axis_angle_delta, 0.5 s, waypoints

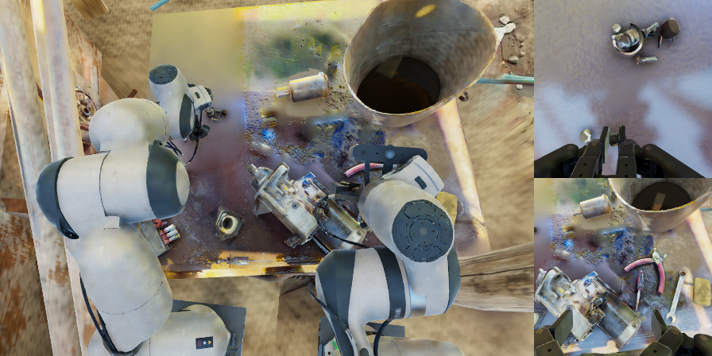R 343 -150 388, 44 1 -90, 1 -100 0, 89. L 582 329 28, 0 0 -100, -18 -98 0, 15. Camera 94 3 1139, 32 6 -95, 11 -99 -3

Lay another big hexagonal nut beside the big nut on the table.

left position: 0.3 0.3 -1.4; rotation: 0.20 -0.45 0.87 0.3; gripper: 0.0
